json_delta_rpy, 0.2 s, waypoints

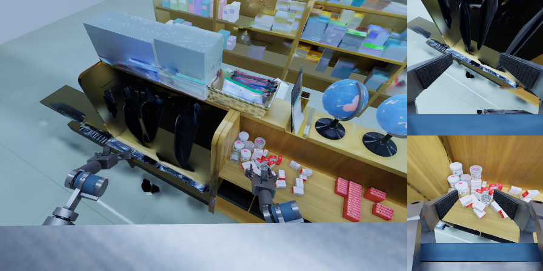R 501 -274 163, 80 -20 -57, -24 -97 0, 76. L 574 400 213, 73 1 -68, 2 -100 0, 92. Base. Camera 51 -3 1003, 61 0 -79, -1 -100 -1

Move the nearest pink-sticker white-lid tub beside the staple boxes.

{"right": {"position": {"x": 0.1, "y": 0.0, "z": 0.1}, "grip": 0.82}, "left": {"position": {"x": 0.0, "y": 0.1, "z": 0.0}}, "base": {"forward": 8.9, "left": -3.7, "turn_left": 1.1}}
